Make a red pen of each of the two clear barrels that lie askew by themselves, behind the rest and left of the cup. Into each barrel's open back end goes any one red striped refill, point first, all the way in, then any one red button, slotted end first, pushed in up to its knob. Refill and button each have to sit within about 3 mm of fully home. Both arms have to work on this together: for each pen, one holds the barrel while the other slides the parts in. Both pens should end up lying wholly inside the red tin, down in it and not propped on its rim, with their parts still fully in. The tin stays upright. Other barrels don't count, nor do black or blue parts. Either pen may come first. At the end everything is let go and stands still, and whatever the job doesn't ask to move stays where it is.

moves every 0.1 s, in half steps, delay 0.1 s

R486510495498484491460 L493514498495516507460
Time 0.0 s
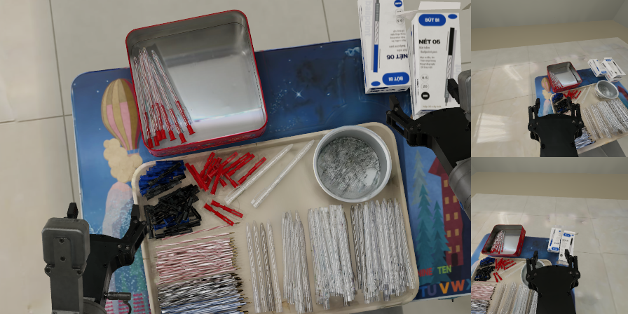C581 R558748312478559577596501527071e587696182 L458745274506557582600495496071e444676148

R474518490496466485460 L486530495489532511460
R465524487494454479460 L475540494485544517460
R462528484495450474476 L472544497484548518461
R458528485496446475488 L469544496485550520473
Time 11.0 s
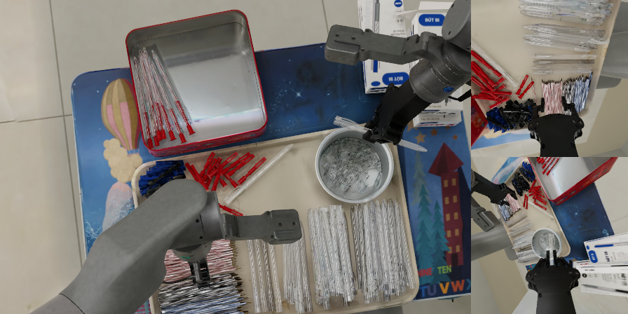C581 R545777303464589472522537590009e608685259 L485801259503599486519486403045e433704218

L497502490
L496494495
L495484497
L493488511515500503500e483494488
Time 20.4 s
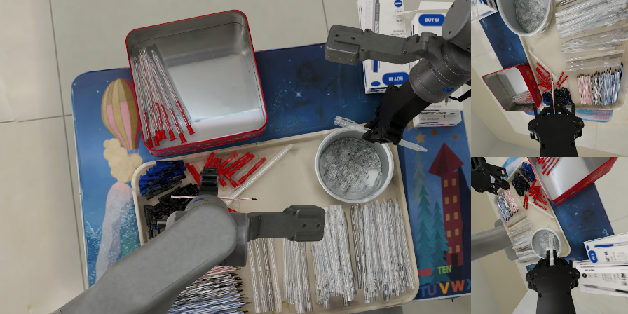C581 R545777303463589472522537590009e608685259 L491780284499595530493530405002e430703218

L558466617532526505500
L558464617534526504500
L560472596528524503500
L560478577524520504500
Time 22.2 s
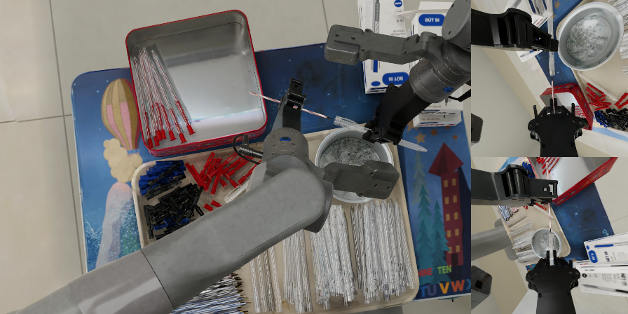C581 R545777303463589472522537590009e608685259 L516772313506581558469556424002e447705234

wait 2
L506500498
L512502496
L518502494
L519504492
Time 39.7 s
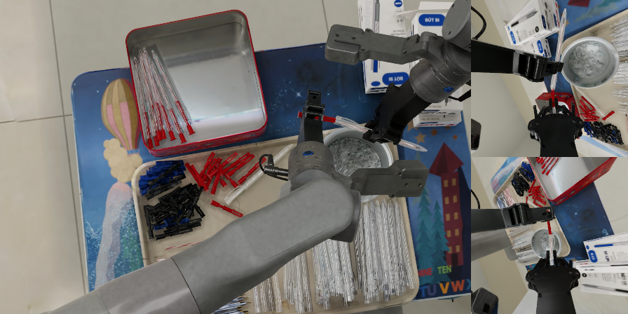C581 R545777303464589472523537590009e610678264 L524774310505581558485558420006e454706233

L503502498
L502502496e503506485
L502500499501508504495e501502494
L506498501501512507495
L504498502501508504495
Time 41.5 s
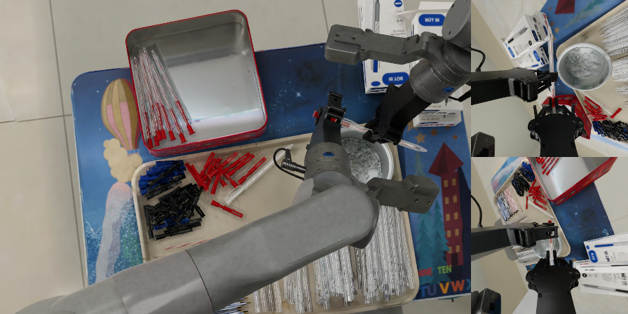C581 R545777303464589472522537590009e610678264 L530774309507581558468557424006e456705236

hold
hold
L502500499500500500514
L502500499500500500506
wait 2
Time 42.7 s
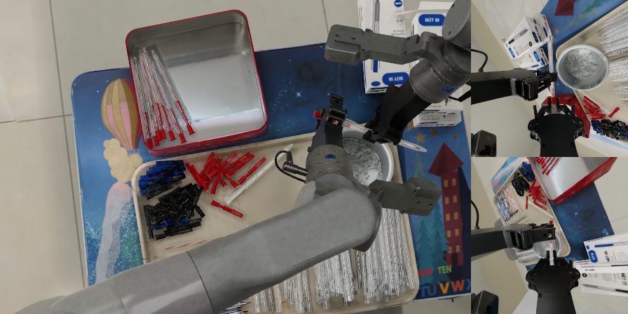C581 R545777303464589472522537590009e610678264 L530773308507581558468557424012e455705236

L431502506
L447522516
L484530522
L510520513
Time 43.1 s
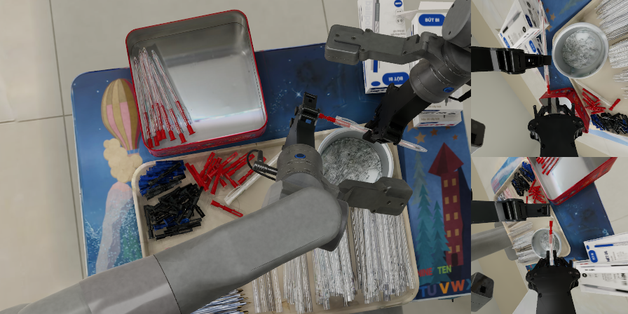C581 R545777303464589472522537590009e610678264 L521774309507581559468557425012e449704235

L517508499
L521500494
L518500494
L516500495
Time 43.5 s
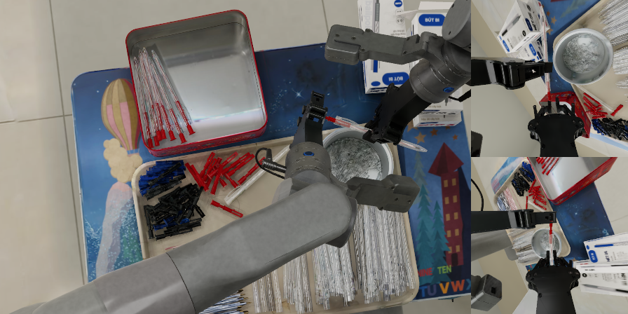C581 R545777303464589472522537590009e610678264 L524776310507581558468557424012e452705235

L516500495
L510500497
hold
hold
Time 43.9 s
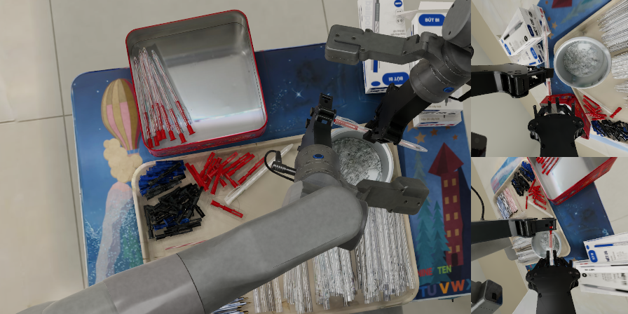C581 R545777303464589472522537590009e610678264 L527776309506581558468557424012e454705235

hold
L469490499497500500488
L439476500497498500488
R469498509504510499493 L410474479491492492500
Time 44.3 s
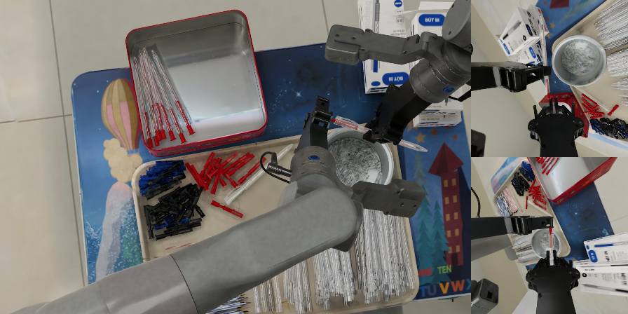C581 R545777303464589472522537590009e610679264 L524775308507582557468556424002e450705234

R441498518509518498493 L399478455483488485500
R406496520512524499493 L391486436478486484500
R393498525513530497493 L394484430476484483500
R384496524514530499493 L393488431476484483500
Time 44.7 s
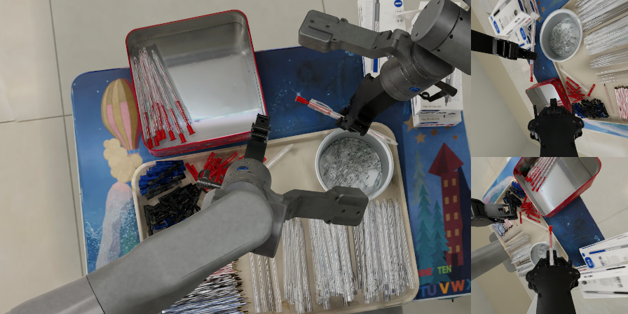C581 R533776309463592485538529588009e605684263 L504771298511588546480548414000e431701225

R384496524513530500493 L391492433476484483500
R384496524513532500493 L386500439476484483500
R384498524514532499493 L384506443476484483500
R387506525513534500493 L378514451476484486500
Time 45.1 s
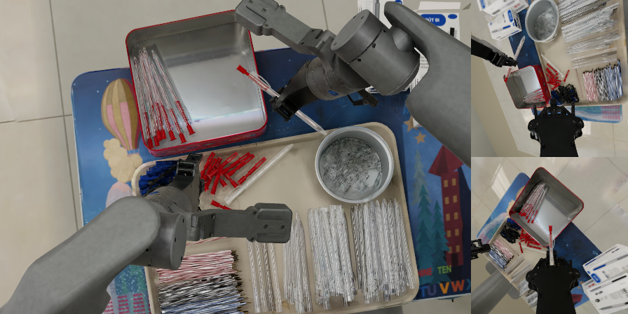C581 R508775318465593508560516578009e586696257 L480770282521593529498530405000e413691209

R390512528514536499493 L377520454476484486500
R404518524512534499493 L375528461476484486500e461450454
R415522521510530500493 L375532463477484487500e472456464
R442520517509522498493e433494499 L390528467480484488500
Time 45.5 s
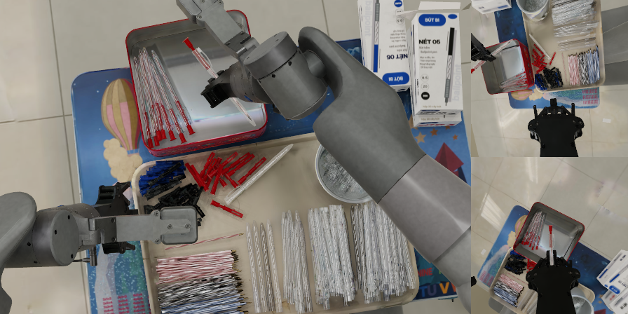C581 R489778325471592527578507562009e565702251 L458776272531594515511512401000e404681200

R456516509504516499493e460488511 L403524470483486491500
R485508510503506498493 L426518480487490493500
R492500503 L443514486491494495500
L468506495
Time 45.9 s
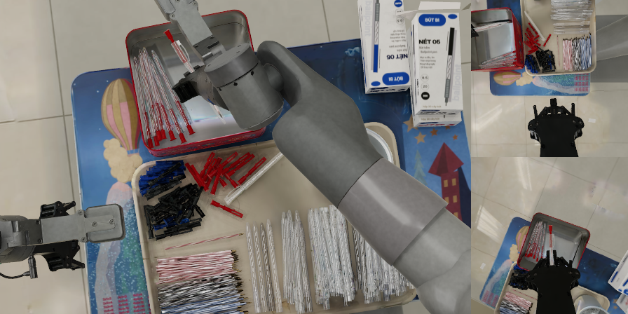C581 R483780326472591531582506557009e557701251 L444779267537593508518501402000e401677198

L484500502
L497496505
L498496504
L497496505
L497498505
L495498504
L495496504
L498496504
L497498505
L498498504
L497498502
L498496504
R499532498504500502493 L498496504
R500564497508498504493 L498498504
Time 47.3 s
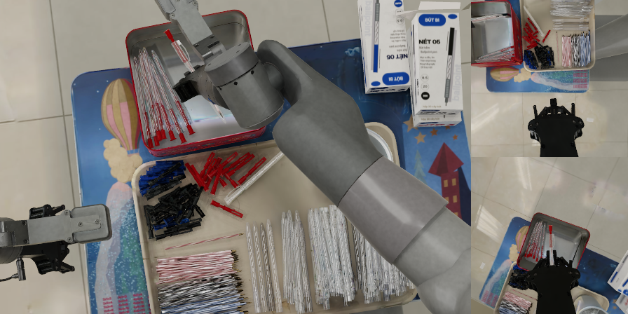C581 R483781327472591531582506557009e557701252 L442780267537593507518500402000e401677198

R505580491507498502493 L497498505
R507578492504498502493 L498498504
R499558496e482486519 L497498502
R497538502 L498498504
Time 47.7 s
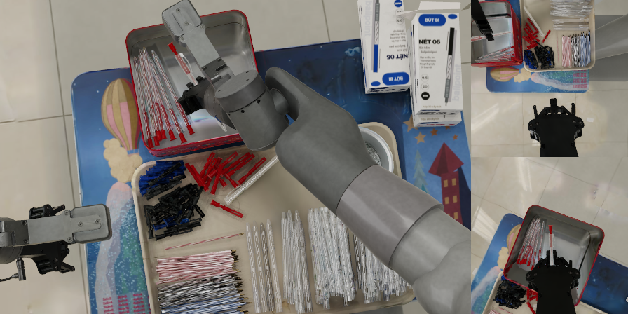C581 R483796326469588535581506558009e555700253 L442780267537593507518500402000e401677198

R496528508 L498498504
R498530504 L498496504
R500520500 L498498504
R509506505503496495492 L498498504
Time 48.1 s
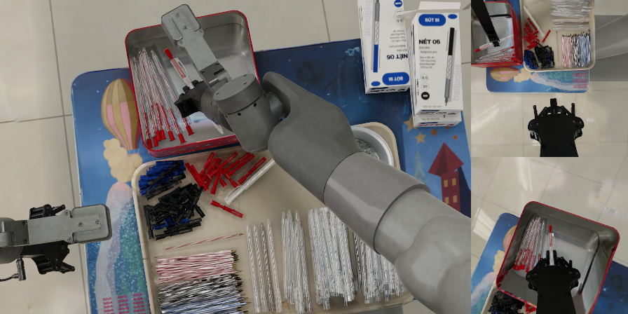C581 R482801327468588535581507558009e551696258 L442780267537593507518500402000e401677198

L497498502
L497498502
L498498504
L498498504
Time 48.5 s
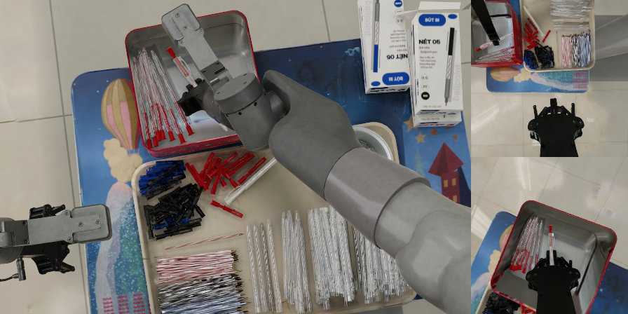C581 R482802327469588535581505559009e550696259 L442780267537593507518500402000e401677198

L498498504
L497498502
L497498502
L498498504
L498498504
L497498502
L497498502
R500502500500500500514 L498498504
R500502500500500500509 L498498504
R500500500500500500506 L497498502
L497498502
L498498504
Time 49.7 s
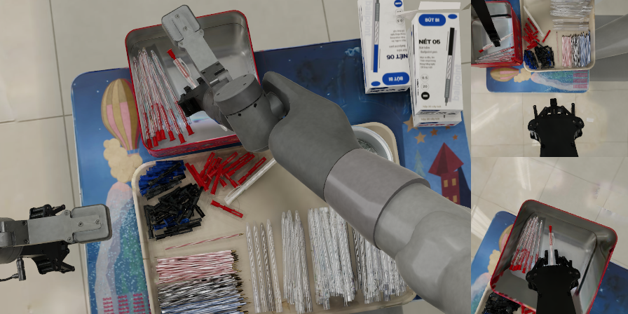C581 R482802327469588535581505559017e551696259 L442780267537593507518500402000e401677198

L498498504
R500464500 L497498502
R500430500 L497498502
R501398494501490502500 L498498504
R505386483500480497500 L498498504
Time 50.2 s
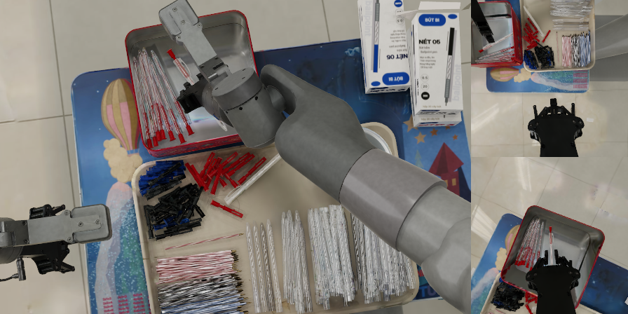C581 R483793326469589534580504560017e559698258 L442780267537593507518500402000e401677198

R516418475502462493500 L497498502
R520458464503448490500 L497498502
R533486461502444486500 L498498504
R531490465502442486500 L498498504
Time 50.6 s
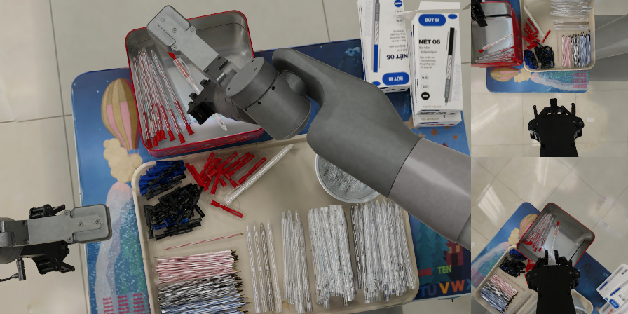C581 R486780319466591524559501581017e574696262 L442780267537593507518500402000e401677198

R531496468503442485500 L497498502
R531496468503444485500 L497498502
R530496464503442485500 L498498504
R528496465505442486500 L498498504
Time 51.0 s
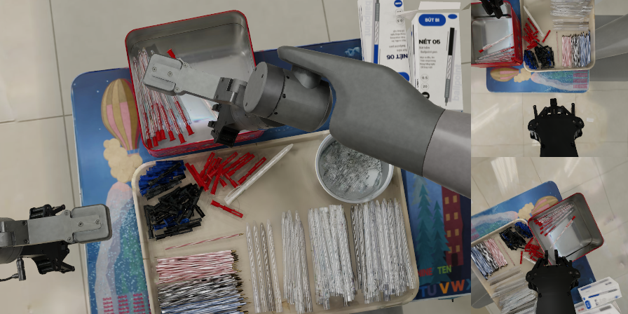C581 R492780309468594510520497598017e581687272 L442780267537593507518500402000e401677198

R528498465502444486500 L497498502
R530498464502444486500 L497498502
R530498467502442486500 L498498504
R530498464502442486500 L498498504
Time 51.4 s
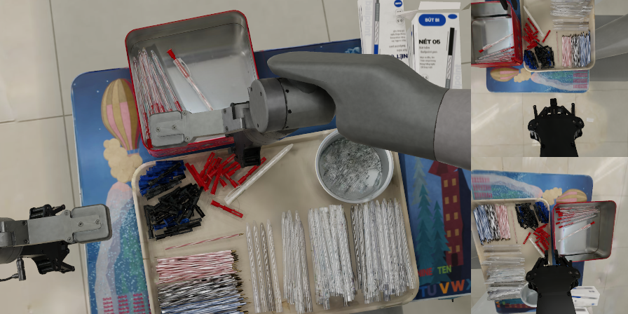C581 R498780300475597498478496597017e581677280 L442780267537593507518500402000e401677198

R528510465502442486500 L497498502
R528522461502442486500 L497498502
R520554474503460490500 L498498504
R513580487502476493500 L498498504
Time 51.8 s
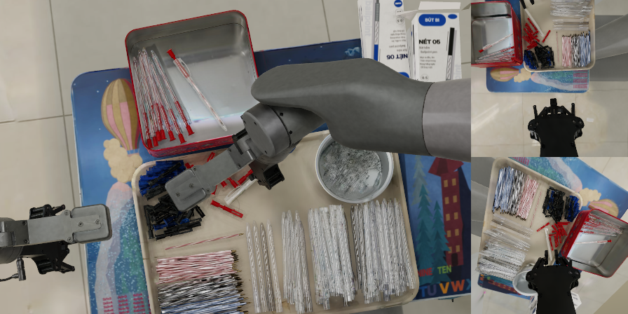C581 R504784292487599491441499580017e577672284 L442780267537593507518500402000e401677198

R508578494499490496500 L497498502
R502560496 L497498502
R501530502 L498498504
R502510499 L498498504
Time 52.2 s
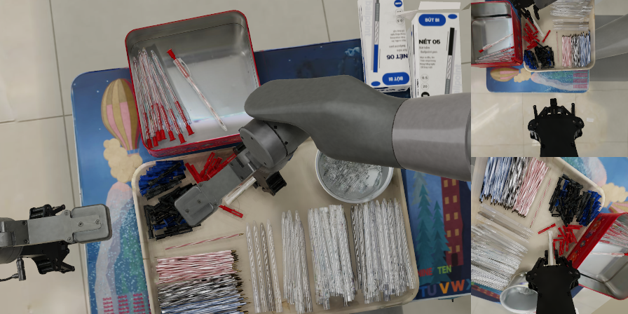C581 R505797291490599490435501576017e570677281 L442780267537593507518500402000e401677198

L497498502
L497498502
L498498504
L498498504
L497498502
L497498502
L498498504
L498498504
L497498502
L497498502
L498498504
R511508491501498479500 L498498504
R523514484502496458500 L497498502
R507508487502496473500 L497498502
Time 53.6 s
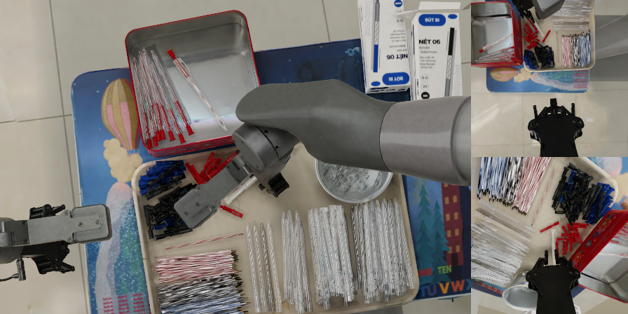C581 R508799289505599491435510575017e565678280 L442780267537593507518500402000e401677198

R496502495 L498498504
R506510501 L498498504
R504516499 L497498502
R502512496 L497498502
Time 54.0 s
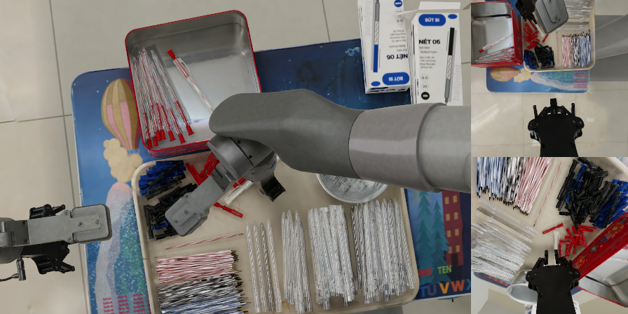C581 R508800289508599492435512575017e560679279 L442780267537593507518500402000e401677198

R500504497e505510493 L498498504
R502502496e506508495 L498498504
R502504493 L497498502
R503502495 L497498502
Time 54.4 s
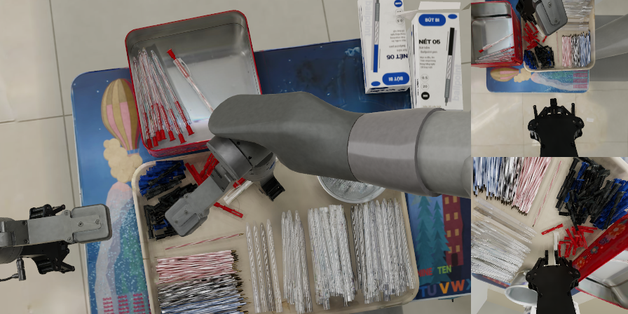C581 R507801289508599492434511574016e560680278 L442780267537593507518500402000e401677198

R503502495 L498498504
R502502496 L498498504
R502502496 L497498502
R503502495 L497498502
R503502495 L498498504
R502502496 L498498504
R502502496 L497498502
R503502495 L497498502
R505502491 L498498504
R510500487 L498498504
R512500483 L497498502
R513502485 L497498502
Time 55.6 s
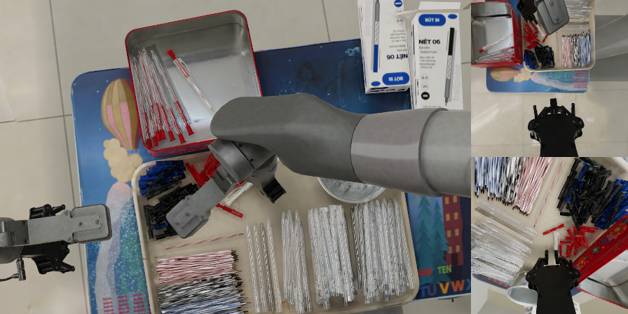C581 R508801288508599492435511575016e560680278 L442780267537593507518500402000e401677198

R510502490 L498498504
R508502494 L498498504
R506496495 L497498502
R505490496 L497498502
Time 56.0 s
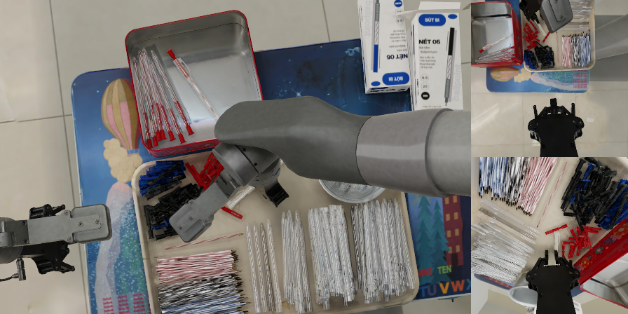C581 R509801287508599492435511575016e563680279 L442780267537593507518500402000e401677198

R497488502499502511500e536504500 L498498504
R486490511499502524500e554506498 L498498504
R488494507497504525500 L497498502
R487494503497502522500 L497498502
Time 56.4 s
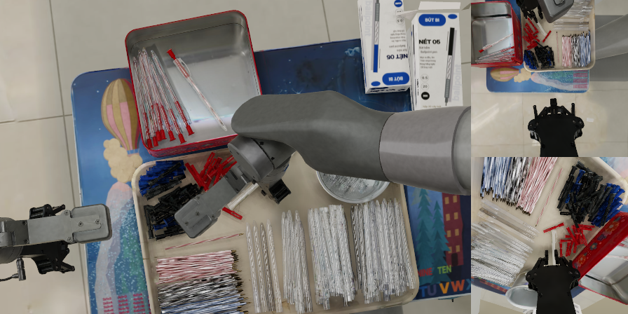C581 R508799288497600491434505575016e569680279 L442780267537593507518500402000e401677198

R493496501499500511500 L497498502
L498498504
R498500497 L498498504
R498500497
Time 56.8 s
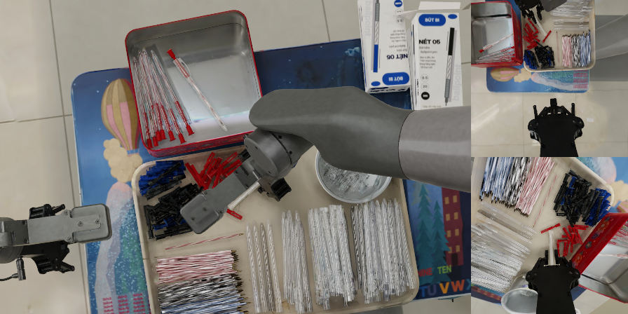C581 R507799289490599491434500575016e573680279 L441780267537593507518500402000e401677198

hold
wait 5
R500506497
R499510496
R499508498
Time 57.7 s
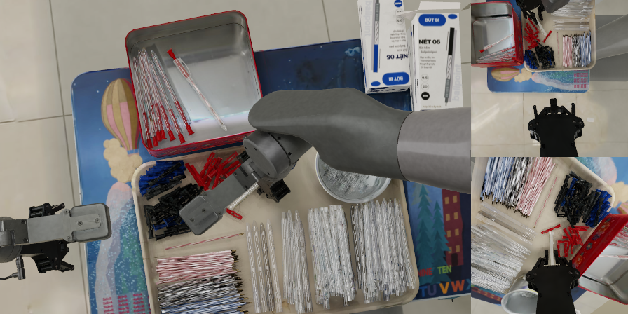C581 R506799288490599490434501575016e572681278 L441780267537593507518500402000e401677198

hold
R501508502
R500514500
R500516500
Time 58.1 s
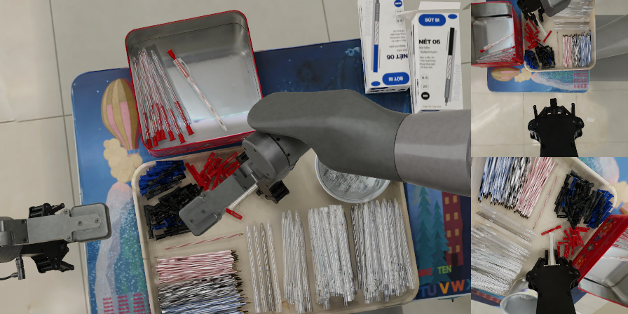C581 R506801288490599490434501575016e571682278 L441780267537593507518500402000e401677198

R501516502
R503510500
R503506500
hold
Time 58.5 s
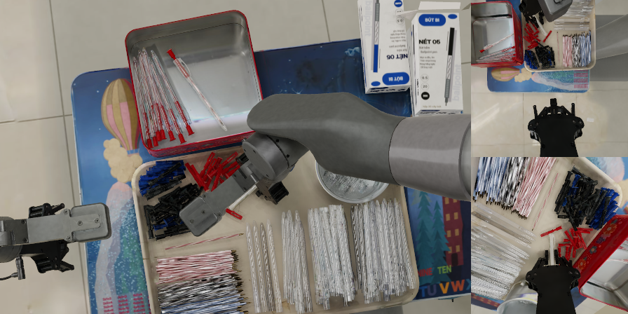C581 R506803288490599490434501575016e570683277 L441780267537593507518500402000e401677198

hold
hold
hold
R500502500500500500484
R498504501500500500484
